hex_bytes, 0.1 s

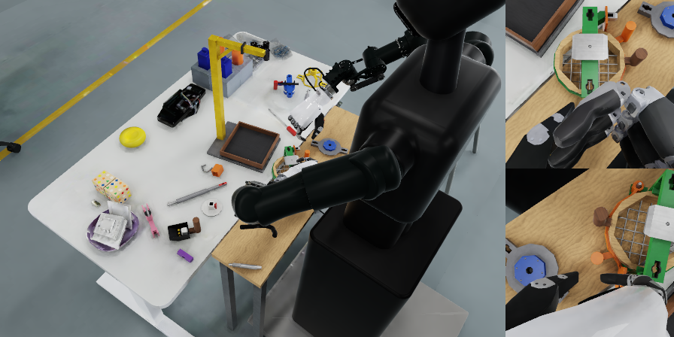R 195 1063 975, 14 91 -39, -94 -1 -35, 22, tips -15 122 191, -16 172 200, -26 128 150, -48 134 143, -69 139 137. L 145 1056 808, -7 87 50, 99 0 15, 32, tips 57 129 192, 60 183 201, 60 135 146, 80 139 136, 101 145 128. Camera 1143, 0 78 62, 100 0 0

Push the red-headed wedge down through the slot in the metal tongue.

7DD7E67E87E67FA831B6B8008008008008008008008008008008008008008008008008008008008008009E78007F4802800800800800800800800800800800800800
